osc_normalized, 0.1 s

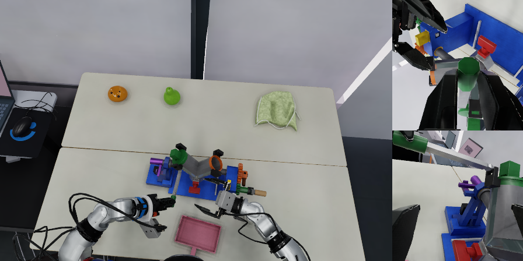R 291 -25 211, 34 93 -12, 92 -30 24, 81. L 247 69 239, 32 -67 -67, 1 71 -70, 16. Camera 39 -18 1109, 47 3 -88, 6 -100 0

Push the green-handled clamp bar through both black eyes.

[0.000, 0.000, 0.000, 0.000, 0.000, 0.000, -1.00, -0.001, 0.014, -0.024, 0.034, 0.014, 0.006, 1.00]
